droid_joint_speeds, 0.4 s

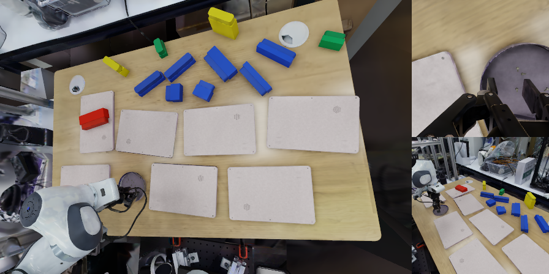R joints 26 5 15 -153 2 156 57, 303 273 40, -6 0 -100, 32 95 -2, 37. Camera 459 -199 700, 9 28 -95, 7 -96 -28

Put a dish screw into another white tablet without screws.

[0.03, 0.00, -0.02, 0.00, 0.00, 0.00, 0.00, 0.58]
